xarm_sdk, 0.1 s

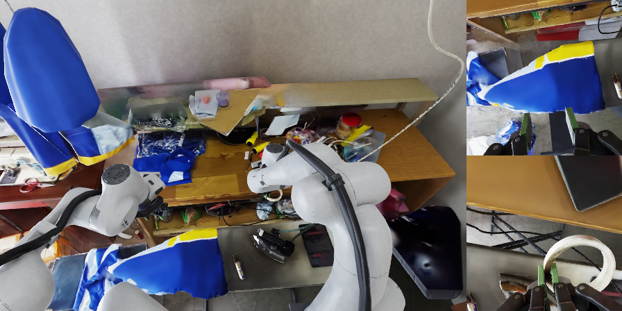R 541 -150 50, 0 0 -100, 35 -94 0, 10. L 348 321 257, 17 0 -99, 1 -100 1, 48. Camera -101 41 1079, 67 -3 -75, -6 -100 -1
right.set_servo_cartesian([541.5, -149.9, 50.2, -179.8, 0.0, 20.5])
right.set_gripper_position(99)
left.set_servo_cartesian([348.4, 321.2, 257.4, 179.7, -9.5, 0.6])
left.set_gripper_position(467)

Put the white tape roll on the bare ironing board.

right.set_servo_cartesian([520.7, -122.2, 51.2, -179.7, 0.0, 20.5])
right.set_gripper_position(0)
left.set_servo_cartesian([348.4, 321.2, 257.4, 179.7, -9.6, 0.6])
left.set_gripper_position(470)
